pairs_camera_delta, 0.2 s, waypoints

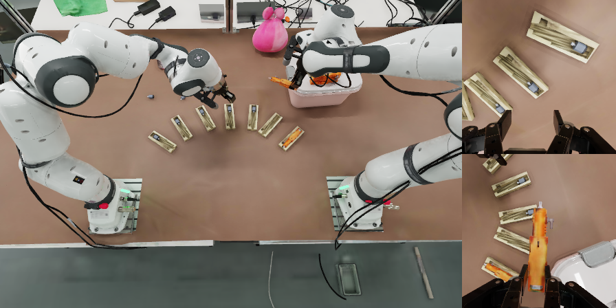R 263 -294 1017, -16 33 93, 33 -87 37, 24. L -25 -263 1106, 23 14 96, -78 -57 27, 62. Camera 1052, 0 -38 -93

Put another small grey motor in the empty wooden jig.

R: position x=+33 y=-22 z=-44 rotation rx=-0.1 ry=+12.1 rz=+27.1 grip=-24 | L: position x=-91 y=-23 z=+8 rotation rx=-5.6 ry=-5.7 rz=+0.8 grip=+1
